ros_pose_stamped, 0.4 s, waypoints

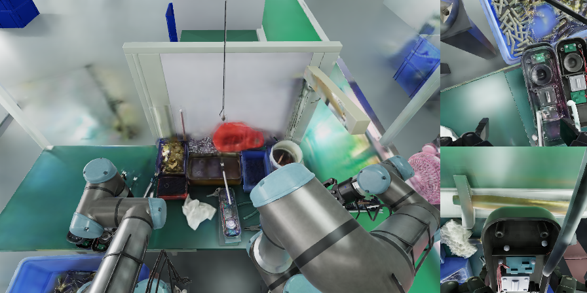R 306 -363 150, 0 52 -86, -100 0 0, 73. L 278 336 153, 1 0 -100, 34 94 0, 88. Camera -64 24 980, 63 -1 -78, -2 -100 0
right_pose: {position: {x: 0.3061, y: -0.3625, z: 0.1502}, orientation: {x: -0.683, y: 0.680, z: 0.188, w: 0.191}}
right_gripper: {position: 0.0729}
left_pose: {position: {x: 0.2782, y: 0.3357, z: 0.1526}, orientation: {x: 0.173, y: 0.985, z: -0.001, w: 0.003}}
left_gripper: {position: 0.0876}

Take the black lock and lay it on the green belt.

right_pose: {position: {x: 0.2755, y: -0.5404, z: 0.1323}, orientation: {x: -0.683, y: 0.681, z: 0.186, w: 0.187}}
right_gripper: {position: 0.0502}
left_pose: {position: {x: 0.2664, y: 0.3928, z: 0.1147}, orientation: {x: 0.064, y: 0.998, z: -0.001, w: 0.002}}
left_gripper: {position: 0.0875}
